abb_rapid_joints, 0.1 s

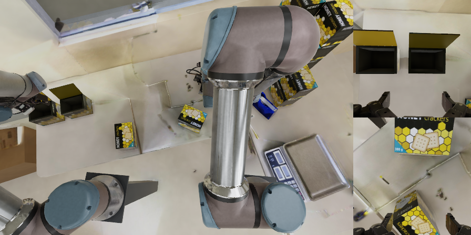R joints 95 -38 119 -185 -93 24, 547 -150 234, 22 -6 -97, 39 92 3, 88. L joints 130 -46 108 -154 -96 -158, 408 699 295, 6 -7 -100, 25 -96 8, 88. Camera 66 -21 1192, 30 4 -95, 1 -100 -3
T_ROB_R: MoveAbsJ [94.8,-37.5,119.4,-184.6,-93.3,24.0], vmax, fine, tool0;
T_ROB_R: g_MoveTo 87.6;
T_ROB_L: MoveAbsJ [130.0,-45.8,108.3,-153.5,-95.6,-158.4], vmax, fine, tool0;
T_ROB_L: g_MoveTo 87.6;

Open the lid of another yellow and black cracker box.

T_ROB_R: MoveAbsJ [100.8,-26.7,120.6,-195.8,-96.0,31.7], vmax, fine, tool0;
T_ROB_L: g_MoveTo 87.2;
